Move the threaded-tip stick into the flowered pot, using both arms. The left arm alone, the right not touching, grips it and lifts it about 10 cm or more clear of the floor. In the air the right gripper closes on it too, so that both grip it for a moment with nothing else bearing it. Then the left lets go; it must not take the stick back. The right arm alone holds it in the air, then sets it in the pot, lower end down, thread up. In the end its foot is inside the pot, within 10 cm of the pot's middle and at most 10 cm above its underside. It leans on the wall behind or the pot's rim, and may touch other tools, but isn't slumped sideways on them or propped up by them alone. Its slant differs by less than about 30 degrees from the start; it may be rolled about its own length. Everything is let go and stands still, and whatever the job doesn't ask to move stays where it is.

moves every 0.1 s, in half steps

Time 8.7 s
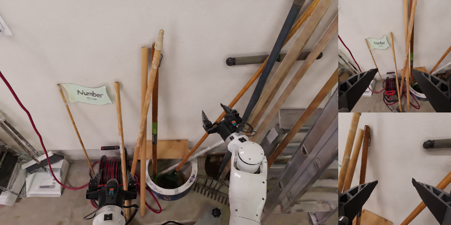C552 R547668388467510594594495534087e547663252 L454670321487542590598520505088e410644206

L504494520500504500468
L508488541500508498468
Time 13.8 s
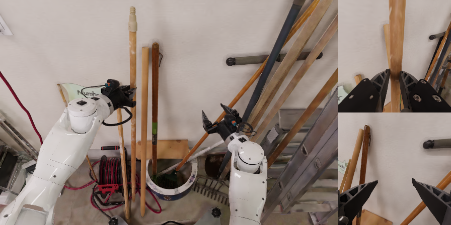C552 R547668388467510594594495534087e547663252 L465643397548533581586499449020e413636270

L458410474507500491490
L464414477507500493490
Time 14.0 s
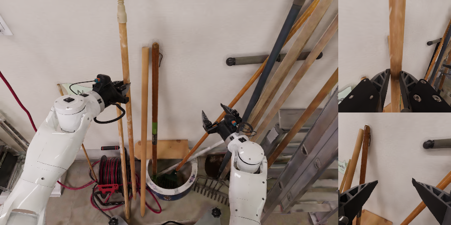C552 R547668388467510594594495534087e547663252 L461634394549530582586497450020e410634268

L472424477505500494490
L482440482
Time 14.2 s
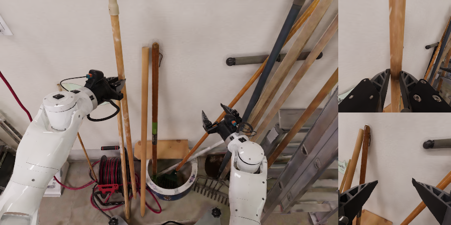C552 R547668388467510594594495534087e547663252 L458628392549528582586496450020e408633267

L485452487
L493472493
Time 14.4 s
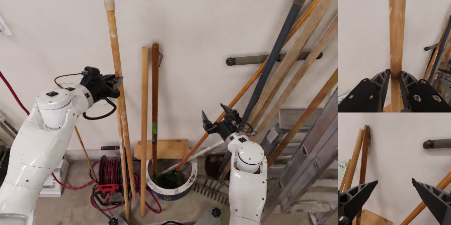C552 R547668388467510594594495534087e547663252 L457624391549528582586496449020e407632267

L498486500
L502496502
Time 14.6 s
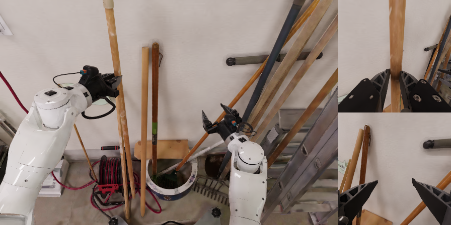C552 R547668388467510594594495534087e547663252 L457623391549528582586497449020e407632267

hold
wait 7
R492486497500500500478 L495482493
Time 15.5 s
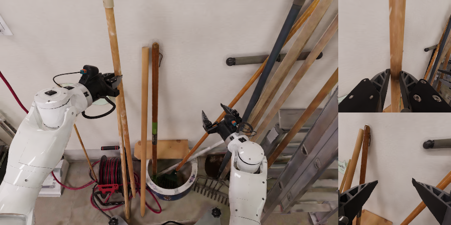C552 R547668388467510594594495534087e547663252 L457623391549528582586496449020e407632267

R485472493500498500478 L491466489500500498490
R471452487500496502488 L485436485
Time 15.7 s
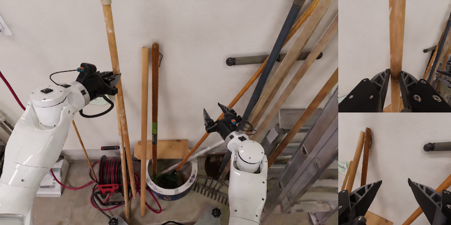C552 R546665388467510594594495534067e547663252 L457621390550528582586496449020e406631267

R465440483500494502500 L486420481
R458422480502494502500 L492396479
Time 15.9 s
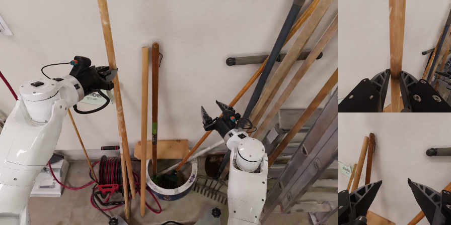C552 R542658386464511593593496536066e545663251 L455611388550528582586495449020e405629268

R454416480502494502500 L500382478
R450410479502492502500 L518374480502500502490e493442535
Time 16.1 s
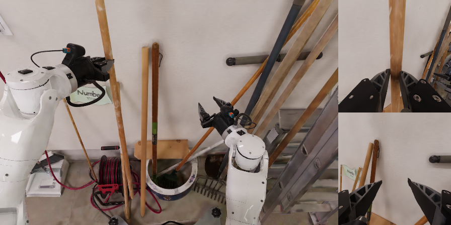C552 R538652384463511592593497537066e544663251 L455603386549528582586495450020e405626270

R449408481502492502500 L535374485e502434546
R449404483502492504500 L553392495500500504490
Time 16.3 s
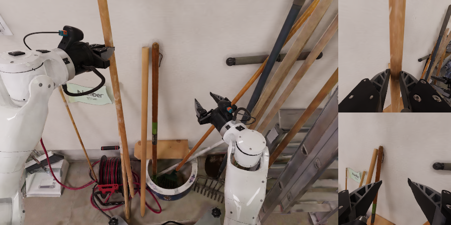C552 R532641382460511591591498541066e542663252 L460588384549529582587495450020e405618276

R447406483502492504500 L568406504
R449404485504492504500 L577430513
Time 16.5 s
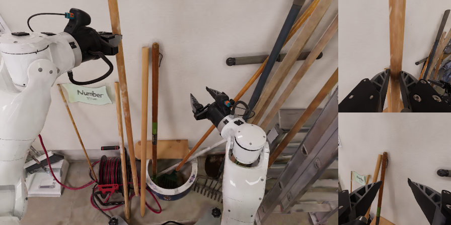C552 R527633380457510590590500543066e541662255 L467579385549529582586495450020e408612281

R449404487504490504500 L576444521502500500490e536450545
R449404489502490504500e502486546 L582462526502502496490
